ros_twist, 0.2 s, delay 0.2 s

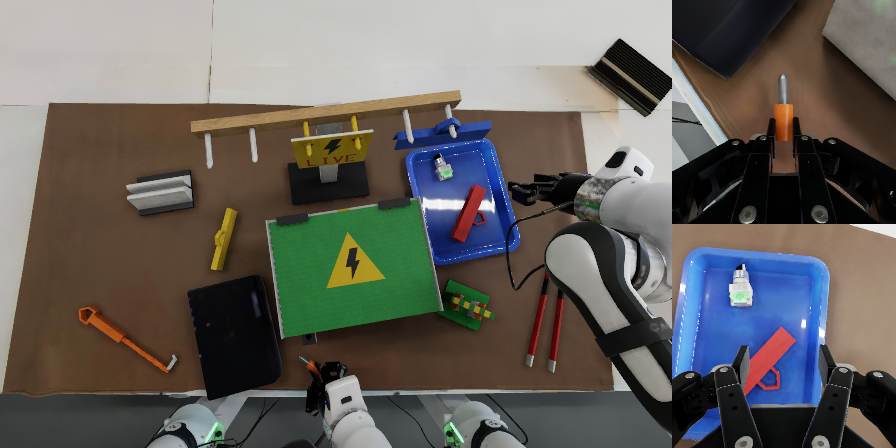R 646 -420 208, 42 12 -90, 28 -96 0, 59. L 202 49 46, 24 35 -91, 80 -60 -2, 18. Camera 454 18 866, 15 -2 -99, 0 -100 2

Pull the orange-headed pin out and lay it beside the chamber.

right_twist: {linear: {x: 0.000, y: 0.000, z: 0.000}, angular: {x: 0.00, y: 0.00, z: 0.00}}
right_gripper: {position: 0.060}
left_twist: {linear: {x: -0.001, y: 0.000, z: -0.034}, angular: {x: -0.01, y: 0.00, z: 0.01}}
left_gripper: {position: 0.000}
